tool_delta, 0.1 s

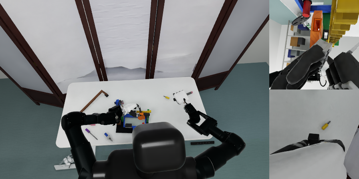R 300 1025 623, -11 94 33, -31 -34 88, 22, tips -18 140 185, -14 179 189, -25 143 149, -46 148 144, -68 151 138. L 35 1021 500, 84 49 -23, 21 11 97, 16, tips 44 121 189, 45 179 194, 49 130 148, 69 134 140, 89 138 129. Camera 1182, -1 82 57, 100 1 0

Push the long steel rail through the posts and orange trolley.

R500500500500500500478t500500500i500500500 L500509499500499501484t500500500i500500500m500500500
